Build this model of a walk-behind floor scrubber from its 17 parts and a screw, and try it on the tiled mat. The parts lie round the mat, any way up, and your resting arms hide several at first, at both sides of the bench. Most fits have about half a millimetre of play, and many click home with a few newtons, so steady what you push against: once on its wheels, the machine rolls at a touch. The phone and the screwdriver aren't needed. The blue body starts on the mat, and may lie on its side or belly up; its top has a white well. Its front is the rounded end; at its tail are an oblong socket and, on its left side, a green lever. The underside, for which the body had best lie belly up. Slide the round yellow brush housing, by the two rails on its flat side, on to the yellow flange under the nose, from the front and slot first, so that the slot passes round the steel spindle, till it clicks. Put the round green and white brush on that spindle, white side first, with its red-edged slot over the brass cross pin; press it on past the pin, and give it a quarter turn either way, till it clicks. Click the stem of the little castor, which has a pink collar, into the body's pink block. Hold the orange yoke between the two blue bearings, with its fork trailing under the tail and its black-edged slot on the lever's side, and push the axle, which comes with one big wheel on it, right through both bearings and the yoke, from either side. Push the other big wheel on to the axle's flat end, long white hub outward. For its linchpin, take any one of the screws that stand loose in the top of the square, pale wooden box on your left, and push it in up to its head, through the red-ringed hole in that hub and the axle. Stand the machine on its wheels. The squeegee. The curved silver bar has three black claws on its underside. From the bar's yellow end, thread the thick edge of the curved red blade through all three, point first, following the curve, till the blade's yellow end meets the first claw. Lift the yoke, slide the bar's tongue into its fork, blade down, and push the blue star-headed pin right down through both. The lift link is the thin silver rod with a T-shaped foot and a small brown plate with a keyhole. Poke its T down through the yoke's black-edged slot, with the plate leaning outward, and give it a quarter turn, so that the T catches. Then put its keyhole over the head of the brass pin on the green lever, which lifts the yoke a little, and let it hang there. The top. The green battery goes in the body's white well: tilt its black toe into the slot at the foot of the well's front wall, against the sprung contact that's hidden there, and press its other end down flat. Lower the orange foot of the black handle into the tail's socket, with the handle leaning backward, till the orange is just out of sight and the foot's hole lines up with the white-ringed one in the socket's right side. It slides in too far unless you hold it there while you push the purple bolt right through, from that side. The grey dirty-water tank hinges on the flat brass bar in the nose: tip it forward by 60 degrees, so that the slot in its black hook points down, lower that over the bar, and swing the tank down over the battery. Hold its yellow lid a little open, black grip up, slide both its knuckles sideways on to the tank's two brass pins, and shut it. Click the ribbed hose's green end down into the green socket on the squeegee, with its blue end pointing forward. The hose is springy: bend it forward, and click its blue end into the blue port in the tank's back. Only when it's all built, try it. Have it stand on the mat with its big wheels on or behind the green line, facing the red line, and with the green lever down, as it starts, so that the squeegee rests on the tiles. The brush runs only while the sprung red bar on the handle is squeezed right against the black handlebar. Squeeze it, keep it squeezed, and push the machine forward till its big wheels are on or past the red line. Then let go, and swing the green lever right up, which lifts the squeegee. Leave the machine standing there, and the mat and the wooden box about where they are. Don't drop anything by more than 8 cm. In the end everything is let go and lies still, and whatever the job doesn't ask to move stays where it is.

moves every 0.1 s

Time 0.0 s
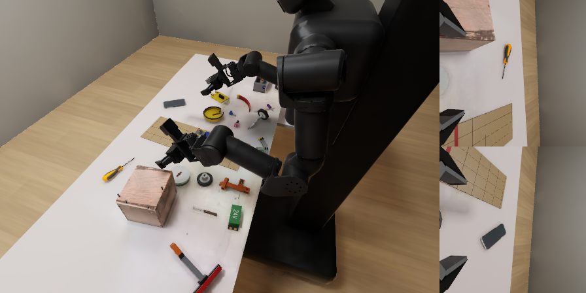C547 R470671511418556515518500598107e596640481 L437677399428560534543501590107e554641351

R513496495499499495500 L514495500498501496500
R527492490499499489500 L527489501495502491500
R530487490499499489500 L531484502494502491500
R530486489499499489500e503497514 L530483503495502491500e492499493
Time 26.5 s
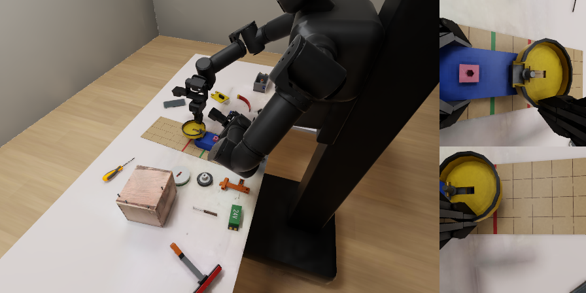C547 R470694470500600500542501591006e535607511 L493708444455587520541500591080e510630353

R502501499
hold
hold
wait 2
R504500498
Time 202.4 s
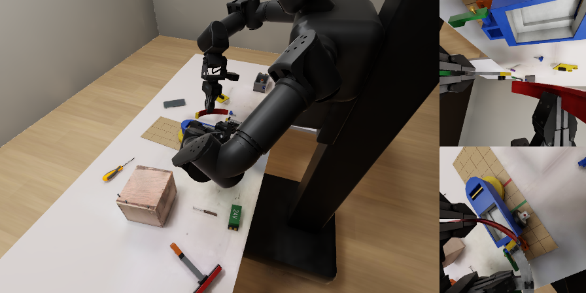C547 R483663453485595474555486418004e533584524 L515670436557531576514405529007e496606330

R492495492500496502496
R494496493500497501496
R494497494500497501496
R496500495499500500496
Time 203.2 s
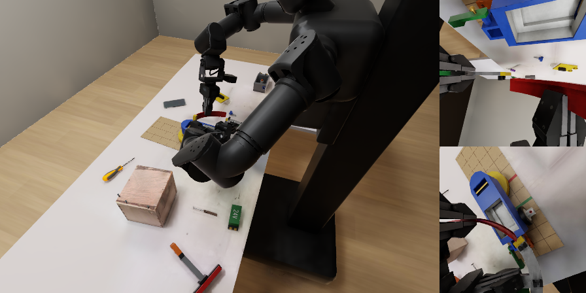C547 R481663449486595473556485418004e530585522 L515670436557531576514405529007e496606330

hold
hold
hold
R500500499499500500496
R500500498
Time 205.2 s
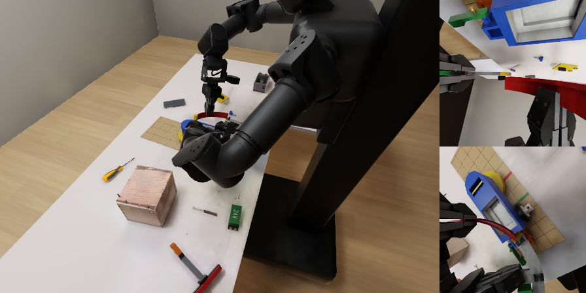C547 R483664449484595472549482414004e533586524 L515670436557531576514405529007e496606330

R503504501
R503503501500502499496
R503502501499502498496
R504502501499502498496
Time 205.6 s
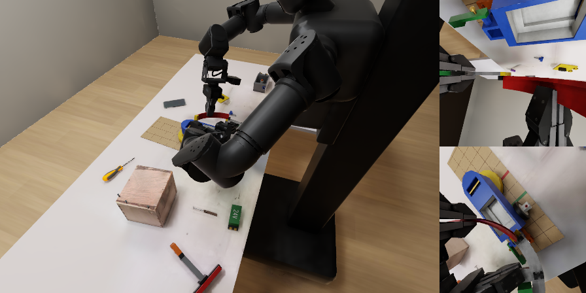C547 R484664449485595471546481413004e534587524 L515670436557531576514405529007e496606330

R504502502500503499496
R504502502
R505502501499502499496
R504502502499503498496
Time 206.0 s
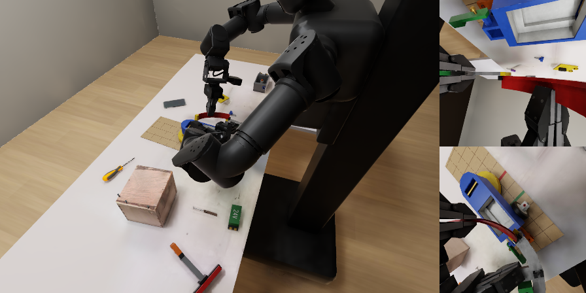C547 R485665450485595471543480412004e535588525 L515670436557531576514405529007e496606330

R504502502500503498496
R503501501
R504501501499502499496
R504502501
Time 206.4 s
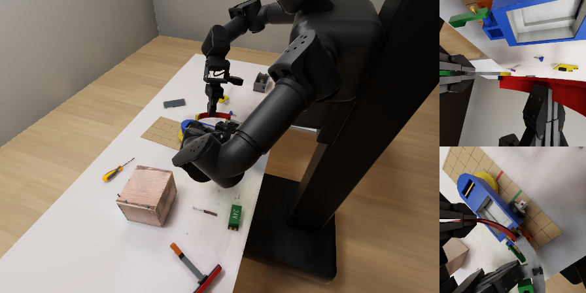C547 R486665450485595472540480411004e536588526 L515670436557531576514405529007e496606330

R504502501500502499496
R503501501
R503501500
R502501500
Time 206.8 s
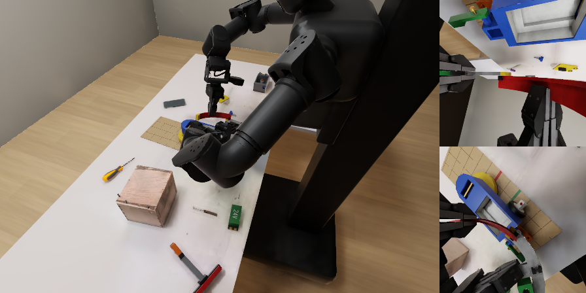C547 R487665450485595472538480410004e537588526 L515670436557531576514405529007e496606330

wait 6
R503502501499503498496
R506502502499505497496
R508502502500507497496
R508502502499508498496
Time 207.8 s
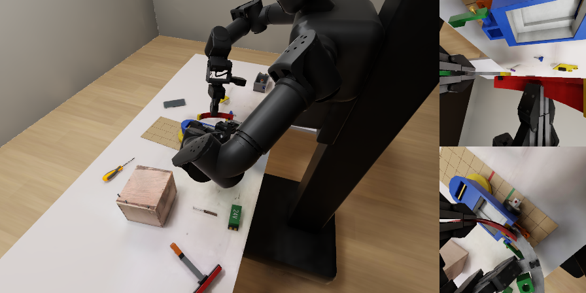C547 R489666451486595472530477407004e539589528 L515670436557531576514405529007e496606330

R509502502498507498496
R510502502499507498496
R509501501499508498496
R509501501499507497496
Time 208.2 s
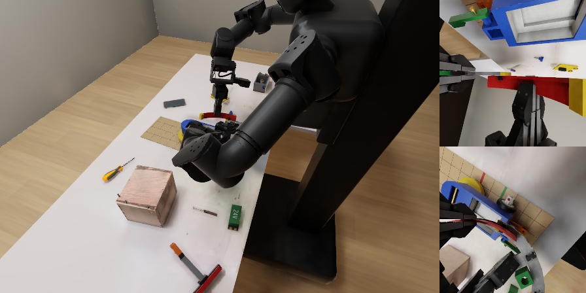C547 R493667452486595472518475405004e543591531 L515670436557531576514405529007e496606330

R509501501499507497496
R508501501499508498496
R508501500499507498496
R508501499499506498496
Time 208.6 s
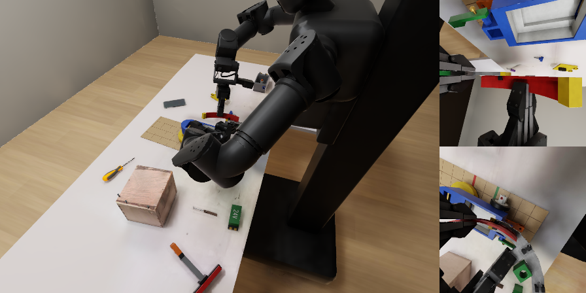C547 R496667452486595473507474404004e547592532 L515670436557531576514405529007e496606330

R506501499499505499496
R507501500499505499496
R508501500499505498496
R506500499499504498496
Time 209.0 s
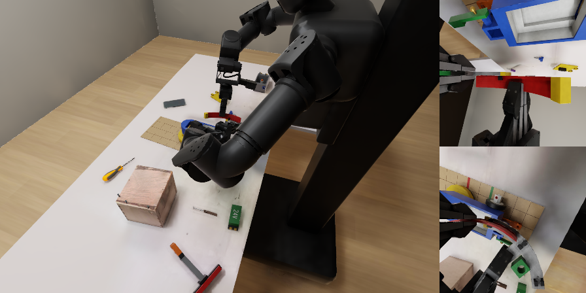C547 R499668452486595473499472404004e550594534 L515670436557531576514405529007e496606330

R503500500
hold
hold
hold
R500500500499502501496
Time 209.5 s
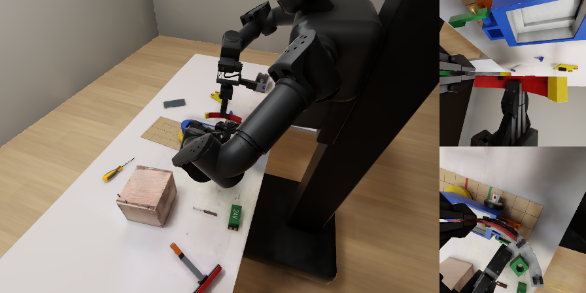C547 R500668452486595472497472404004e551594534 L515670436557531576514405529007e496606330

R501500500499503501496
R503500500499503501496
R503500500499503502496
R503500499499504501496
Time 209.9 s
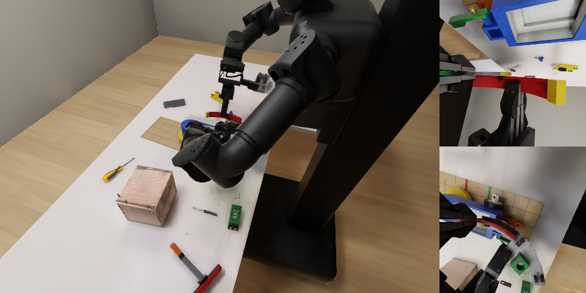C547 R500668453483594472493470405004e554594535 L515670436557532576514405529007e496606330

R504501499499504499496
R505501499499503499496
R504501499500503499496
R504500499500503499496
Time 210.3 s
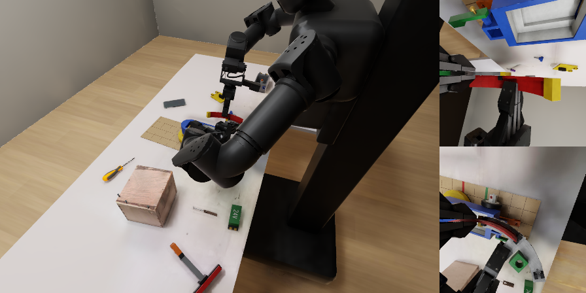C547 R502668452483594472488470406004e556595536 L515670436557531576514405529007e496606330

R504500499500503499496
R504500499499503499496
R503500499
R503500499499503499496
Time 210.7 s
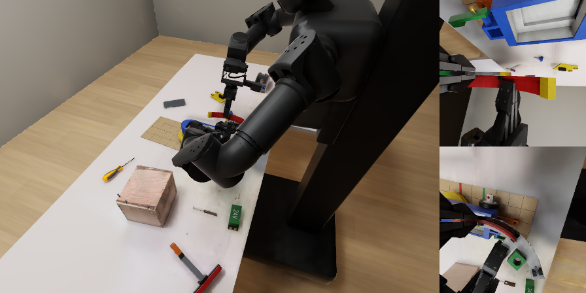C547 R503668452483594472484469406004e557596536 L515670436557531576514405529007e496606330

R504501499500503499496
R503500499
hold
hold
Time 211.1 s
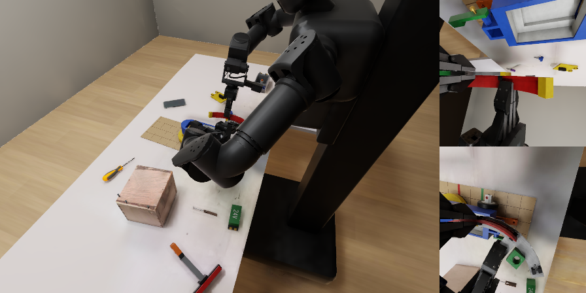C547 R504668452483594472482469407004e558596536 L515670436557531576514405529007e496606330

hold
R503500499499504499496
R506501498499507499496
R509501497498507499496
R509501497498506499496
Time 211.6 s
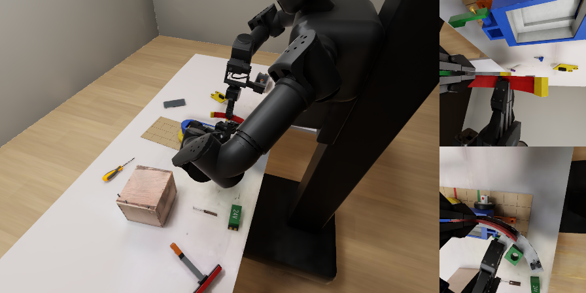C547 R507668451482594472473468409004e561597537 L515670436557531576514405529007e496606330

R508500497499507499496
R508500496499507498496
R510500496498507497496
R509500496498508498496
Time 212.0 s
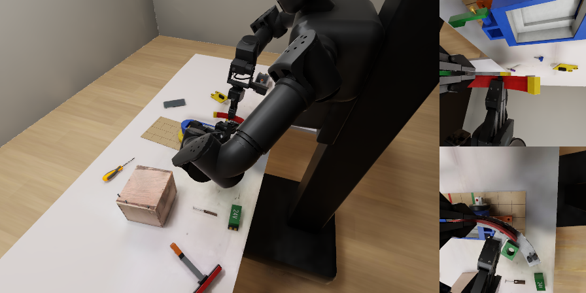C547 R510669450481594472462467414004e564599537 L515670436557531576514405529007e496606330

R509500495499508498496
R509500495499507498496
R509500495499507497496
R509500495499507497496
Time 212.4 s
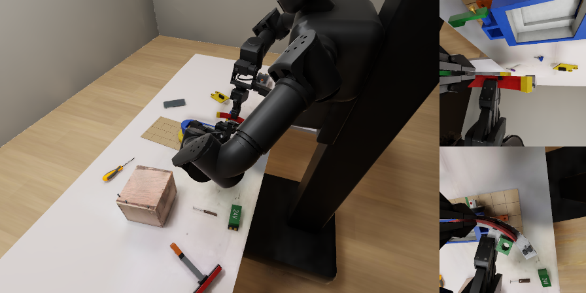C547 R513668449482595473451468419004e566601537 L515670436557531576514405529007e496606330

R508500494498507498496
R508500494498507498496
R508500494499506498496
R507500495499506498496
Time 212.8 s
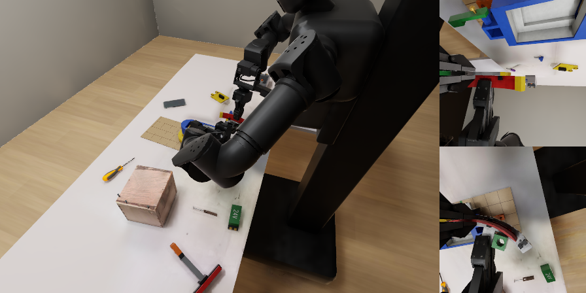C547 R516668447482595473442467425004e568603536 L515670436557531576514405529007e496606330

R506500495499505498496
R504500496500503499496
R503500496500503499496
R504500496499503499496
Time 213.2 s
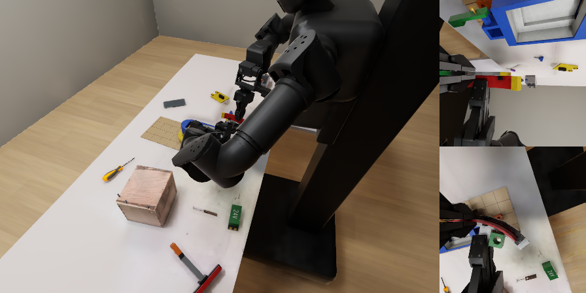C547 R518668445482595474437468429004e569605535 L515670436557531576514405529007e496606330

R504500496499503499496
R503500497499503499496
R503500497499503499496
R503500496500503499496
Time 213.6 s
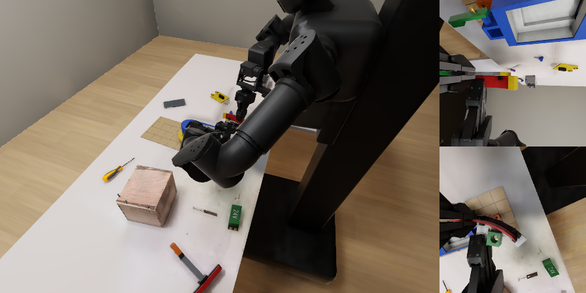C547 R519668444482595473433468433004e570606534 L515670436557531576514405529007e496606330

R502500497
R501500498
hold
hold
R501500498499501500496
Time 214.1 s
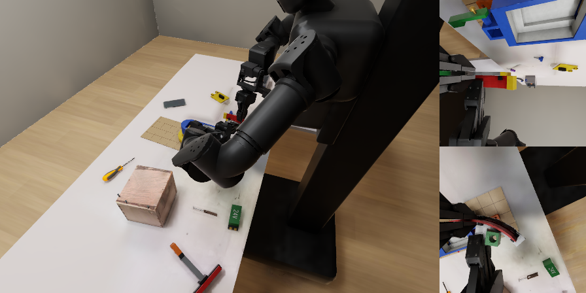C547 R520668444482595474432469433004e569607533 L515670436557531576514405529007e496606330

R502500498499502499496
R502500497500503499496
R503500497500503499496
R503500497500503499496
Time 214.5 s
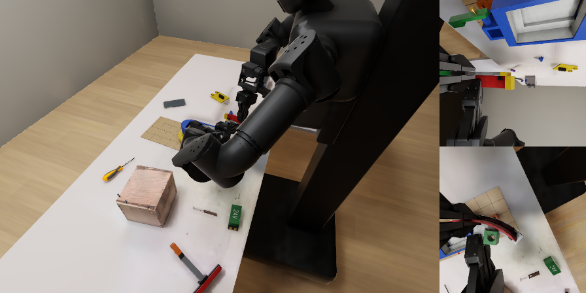C547 R520668443482595474429469436004e570609532 L515670436557531576514405529007e496606330

R503500497
R502500497499502499496
R502500497499503499496
R503499497499503499496
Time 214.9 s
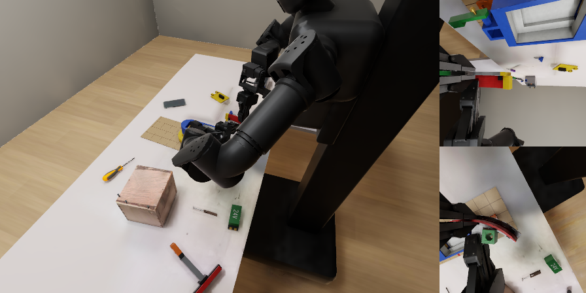C547 R521668442482595474426470439004e570610531 L515670436557532576514405529007e496606330

R503499497
R502500497500502499496
R502500497500503499496
R502500497
